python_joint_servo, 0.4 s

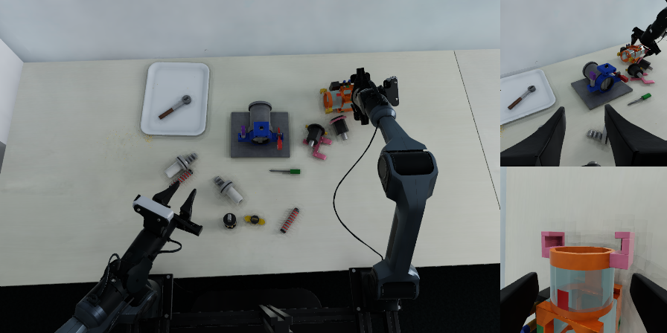R joints 4 132 -96 -17 27 101, 558 -327 48, 50 -18 -85, -87 -12 -48, 84. L joints -37 37 -6 -31 -14 30, 221 178 211, 86 -45 -23, -46 -89 0, 42. Camera -5 42 993, 34 -2 -94, -3 -100 1
right.servo_j([0.064, 2.304, -1.671, -0.300, 0.474, 1.764])
right.gripper.move(0.084)
left.servo_j([-0.639, 0.638, -0.105, -0.544, -0.247, 0.519])
left.gripper.move(0.042)

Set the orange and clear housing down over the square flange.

right.servo_j([0.052, 2.338, -1.699, -0.298, 0.451, 1.754])
